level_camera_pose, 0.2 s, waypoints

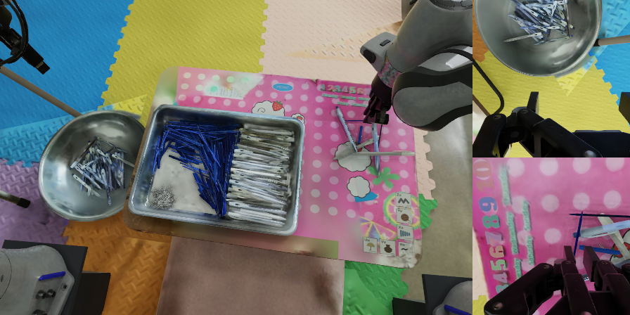R 302 670 364, 1 100 -2, -21 -1 -98, 19. L -497 544 458, 0 100 0, -77 0 63, 89. Camera 984, -4 93 36, 100 5 0
R576667341501600498479499402019 L376636365500600500423500563089

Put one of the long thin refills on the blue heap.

R575667342500600500481500402019
